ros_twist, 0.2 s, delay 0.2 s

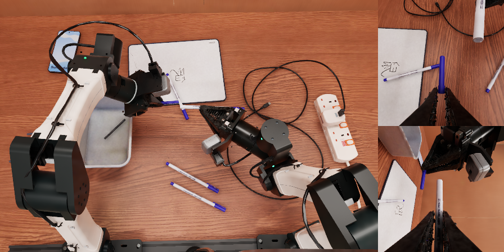R 322 -22 175, 60 80 -5, 7 1 100, 8. L 364 94 142, 5 -65 -75, -100 -7 0, 7. Camera 7 24 905, 35 -1 -93, -3 -100 0

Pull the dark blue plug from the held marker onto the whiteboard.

right_twist: {linear: {x: 0.000, y: 0.000, z: 0.000}, angular: {x: 0.00, y: 0.00, z: 0.00}}
right_gripper: {position: 0.002}
left_twist: {linear: {x: 0.094, y: -0.064, z: -0.063}, angular: {x: -0.03, y: -0.01, z: 0.05}}
left_gripper: {position: 0.001}
